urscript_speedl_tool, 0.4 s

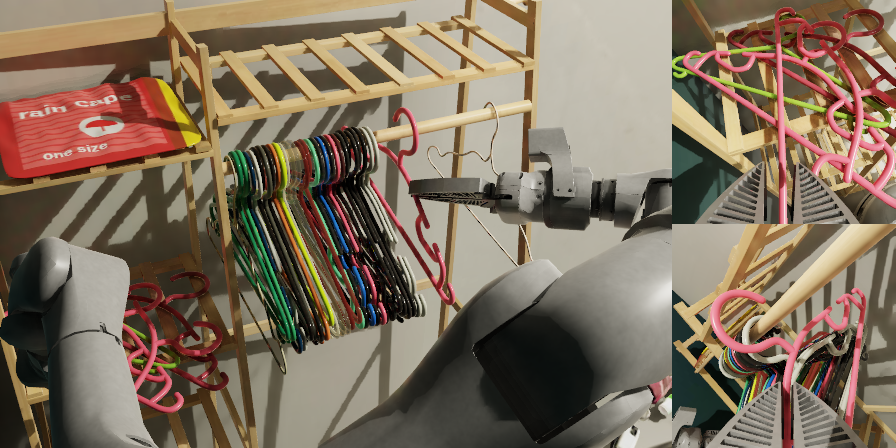R 121 609 1041, -95 12 30, 30 69 66, 8. L -345 779 817, -18 84 52, 98 15 12, 26. Camera 824, 0 54 84, 100 0 0

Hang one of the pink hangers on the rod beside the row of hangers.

speedl(in_tool([0.005, 0.002, 0.009, -0.01, 0.00, -0.01]), a=5) # right
rq_move(255) # right
speedl(in_tool([0.000, 0.000, 0.000, 0.00, 0.00, 0.00]), a=5) # left
rq_move(196) # left
